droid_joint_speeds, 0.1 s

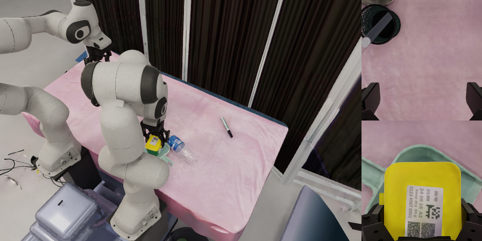R joints 14 -3 14 -161 6 140 140, 255 -113 70, -30 -9 -95, -28 96 0, 65. L joints 1 -41 0 -154 0 113 45, 330 257 312, 0 0 -100, -100 -2 0, 85. Camera -312 -667 1160, 53 37 -76, 58 -82 0

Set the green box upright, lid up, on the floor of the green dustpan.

[0.00, 0.06, 0.00, 0.00, -0.02, 0.06, 0.01, 0.70, 0.00, 0.00, 0.00, 0.00, 0.00, 0.00, 0.00, 0.00]
